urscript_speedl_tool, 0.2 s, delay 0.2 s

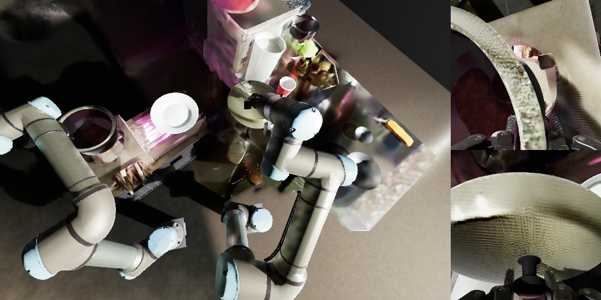R 161 542 399, -12 70 70, -98 0 -17, 35. L -653 813 330, 25 96 11, -87 27 -41, 28. Camera 1185, 8 94 34, 100 -9 0

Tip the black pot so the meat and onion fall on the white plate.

speedl(in_tool([0.000, 0.000, 0.000, 0.00, 0.00, 0.00]), a=5) # right
rq_move(255) # right
speedl(in_tool([-0.051, -0.113, -0.064, -0.27, 0.03, 0.60]), a=5) # left
rq_move(255) # left
